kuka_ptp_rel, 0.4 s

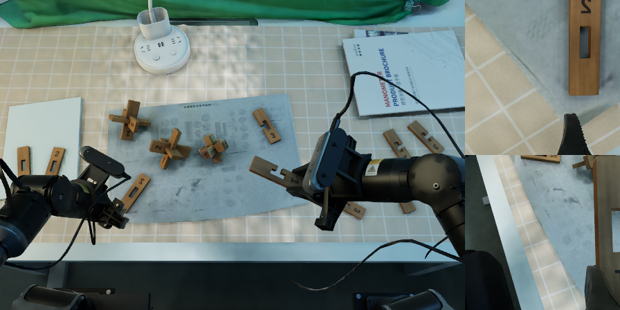R joints 19 61 -51 40 61 -65, 191 -101 240, 21 66 -72, 95 -32 -2, 25. L joints -12 65 -29 -10 45 28, 192 241 77, 20 -15 -97, -51 -86 3, 43. Camera -21 -4 855, 38 1 -92, 2 -100 0

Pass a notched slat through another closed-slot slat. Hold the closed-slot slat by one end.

R: GRIP(0.0)
L: PTP_REL {A1 2.02, A2 -1.99, A3 7.09, A4 -7.92, A5 -10.25, A6 9.33}
L: GRIP(43.8)
